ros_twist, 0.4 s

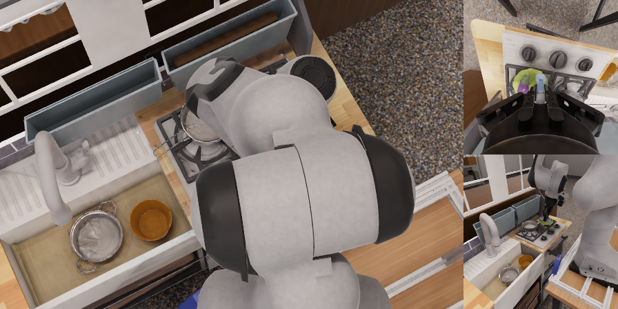R 333 -151 68, 21 6 -97, -18 98 2, 16. Camera -61 124 1433, 26 -13 -96, -46 -89 0

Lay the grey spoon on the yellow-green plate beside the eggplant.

twist: {linear: {x: -0.001, y: 0.001, z: -0.018}, angular: {x: 0.00, y: 0.00, z: 0.00}}
gripper: {position: 0.000}
